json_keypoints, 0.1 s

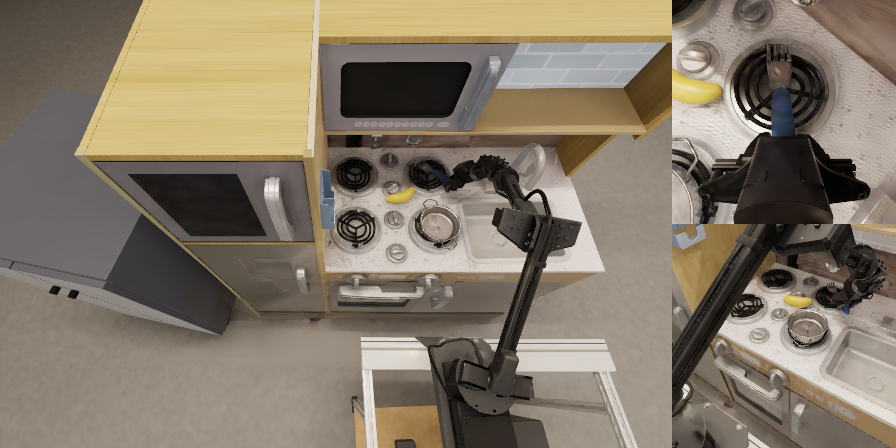R 475 -64 40, 36 33 -87, 67 -74 0, 23. Camera 6 250 767, 44 -1 -90, -3 -100 0
{"arm": {"points": [432.0, -103.1, 144.6, 460.6, -47.7, 39.8, 489.8, -79.8, 39.7]}}

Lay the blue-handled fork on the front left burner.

{"arm": {"points": [423.8, -107.6, 181.6, 461.2, -61.5, 76.9, 474.8, -76.1, 77.2]}}
